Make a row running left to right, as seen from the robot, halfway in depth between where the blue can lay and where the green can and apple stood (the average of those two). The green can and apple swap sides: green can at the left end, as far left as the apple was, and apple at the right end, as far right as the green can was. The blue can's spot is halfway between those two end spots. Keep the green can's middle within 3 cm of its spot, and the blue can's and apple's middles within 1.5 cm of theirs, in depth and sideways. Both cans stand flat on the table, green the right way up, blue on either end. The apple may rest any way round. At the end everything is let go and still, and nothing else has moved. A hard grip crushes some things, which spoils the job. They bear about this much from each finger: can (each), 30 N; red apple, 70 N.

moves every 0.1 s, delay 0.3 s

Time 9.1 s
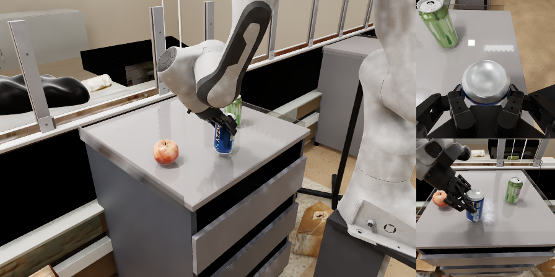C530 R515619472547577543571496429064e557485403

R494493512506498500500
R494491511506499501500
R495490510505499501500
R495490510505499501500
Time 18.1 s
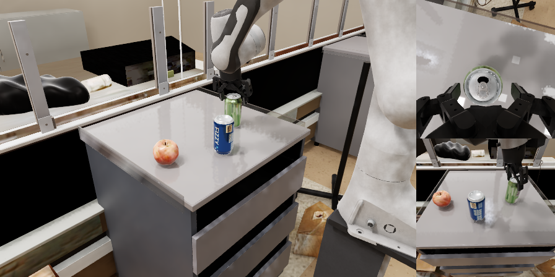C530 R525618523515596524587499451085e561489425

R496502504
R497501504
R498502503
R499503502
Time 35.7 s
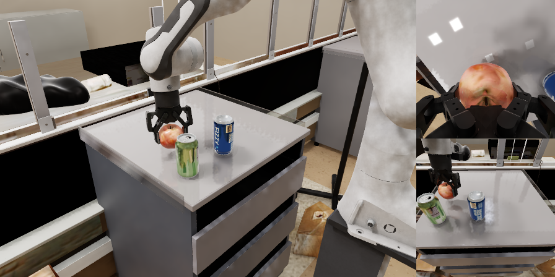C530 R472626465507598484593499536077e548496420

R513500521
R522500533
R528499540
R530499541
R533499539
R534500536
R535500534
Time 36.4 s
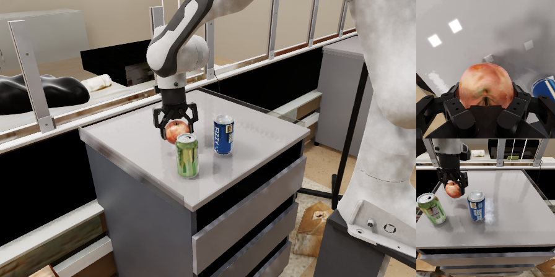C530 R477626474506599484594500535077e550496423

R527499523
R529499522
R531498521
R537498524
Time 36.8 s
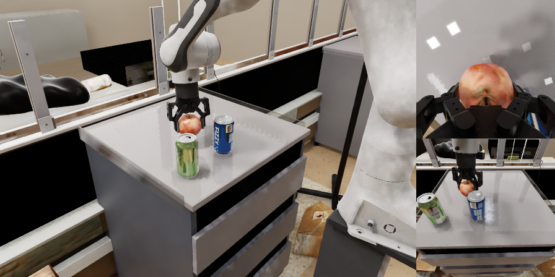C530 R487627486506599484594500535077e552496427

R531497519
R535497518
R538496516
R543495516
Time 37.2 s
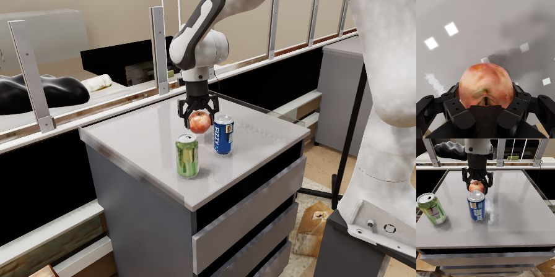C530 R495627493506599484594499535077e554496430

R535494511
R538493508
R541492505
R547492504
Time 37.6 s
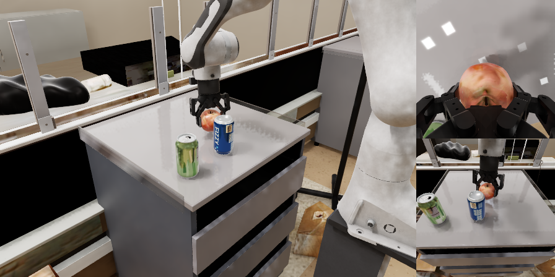C530 R505628499507598483594499535077e557496432

R538492501
R540492500
R542493499
R541493499
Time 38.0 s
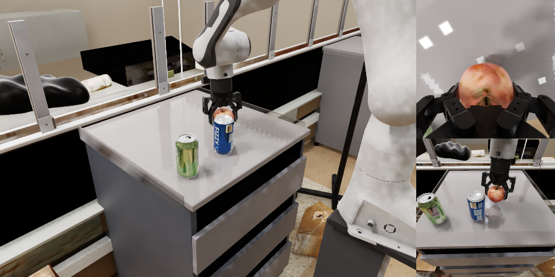C530 R518629503508598483594499535077e561493433

R546495499
R549496500
R537495498
R533498498
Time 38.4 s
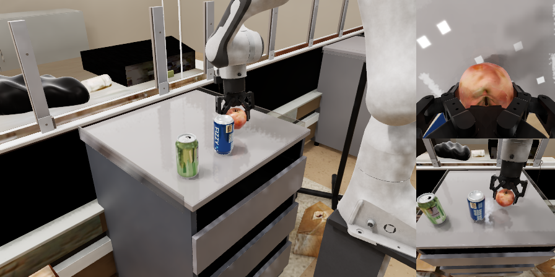C530 R527629504508598483594499535077e564491433

R530500498
R522507497e511496502
R516513497e506500505
R508513497
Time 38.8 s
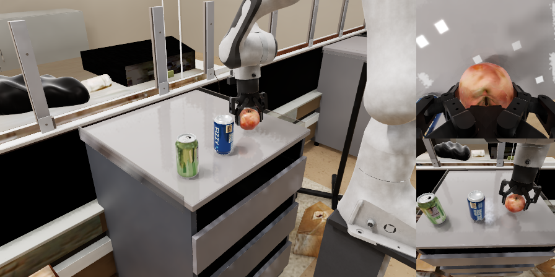C530 R538630505508598483594499535077e568490433

R503513498
R500509499
R500506500
R500503501
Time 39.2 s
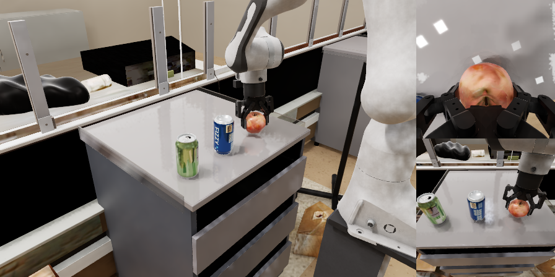C530 R543634504507598483594499535077e569490435

hold
R501501501
R501502501
R501502501
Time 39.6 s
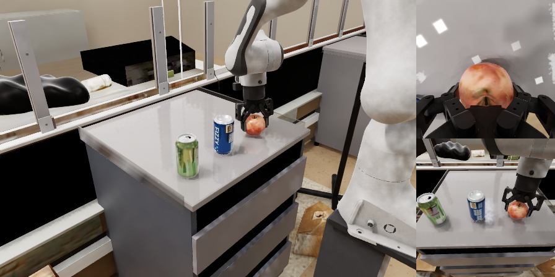C530 R543635504508598484593499536077e569491436

R500502500
R500503499500500501514
R499503499500500501508
R499502499500500501508
R499502499
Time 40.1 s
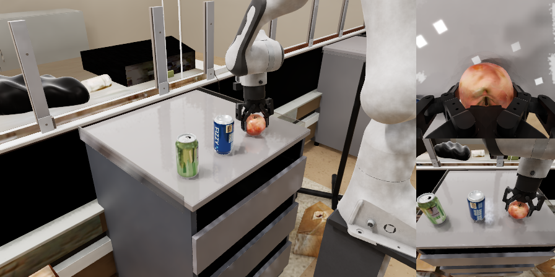C530 R543636504507598484593499536077e569491436

R499495499
R499488500
R498472502
R497456504
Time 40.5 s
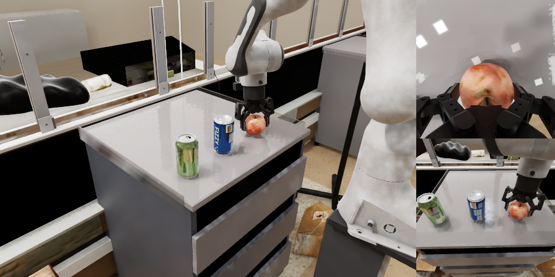C530 R543636504507599485593499537085e569490435

R498439505
R500428505
R502428504
R503433502
R504454499500502497500
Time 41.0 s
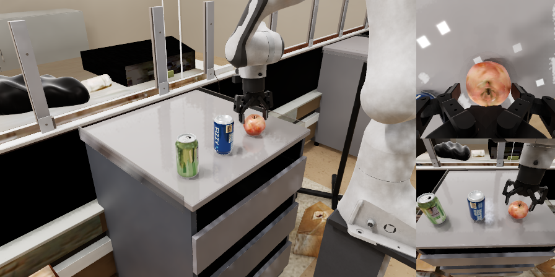C530 R542627506505599484593501537085e572488432

R504474498500502497500
R505490497500502496500
R505498497499502495500
R506499497499502495500
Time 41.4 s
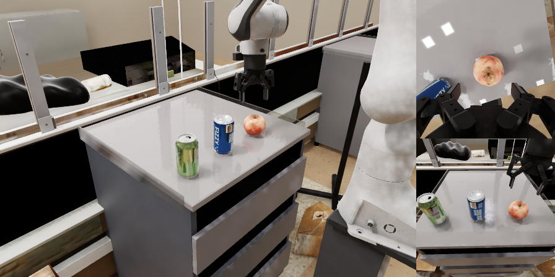C530 R541609507503599485593503537085e579482426

R505499498500502495500
R504499499500501496500
R502499500
hold
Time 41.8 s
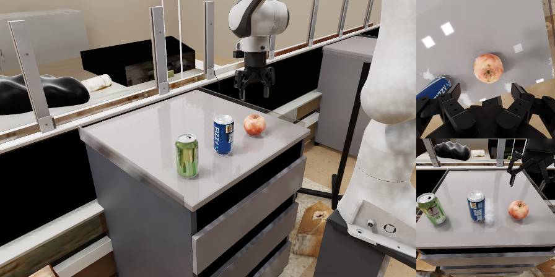C530 R541608507504599484593502537085e580481424

R500499502
R500499502
R500499502
R499499502
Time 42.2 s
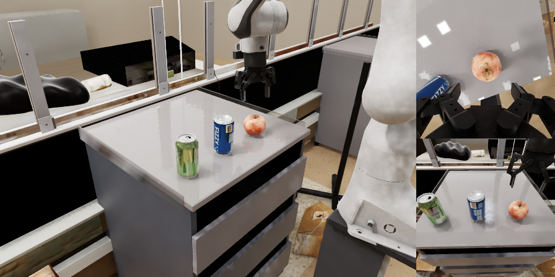C530 R542608506507599484593500536085e579481424

hold
hold
hold
hold
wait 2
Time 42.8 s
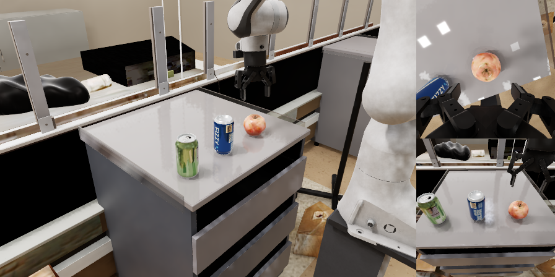C530 R542607507507599484593499536085e579481424

hold
hold
hold
hold
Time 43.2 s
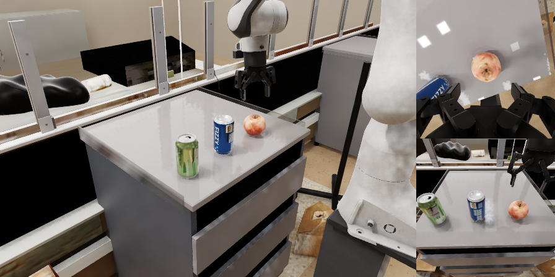C530 R542607507507598484593499536085e579481424

hold
hold
hold
hold
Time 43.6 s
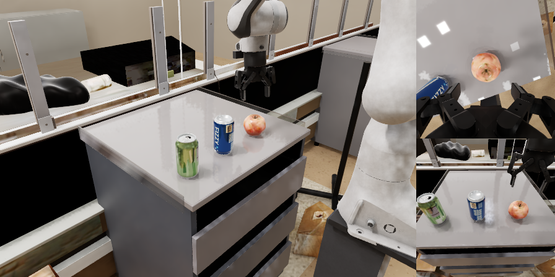C530 R542608507507598484593499536085e579482424

hold
hold
hold
hold
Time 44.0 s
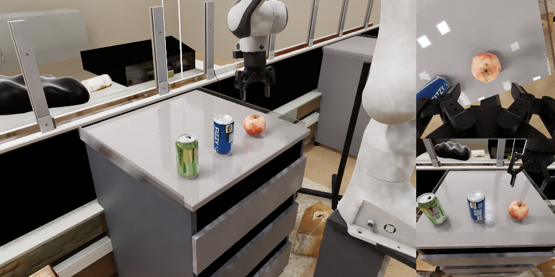C530 R542608507507598484593499536085e579482424

done
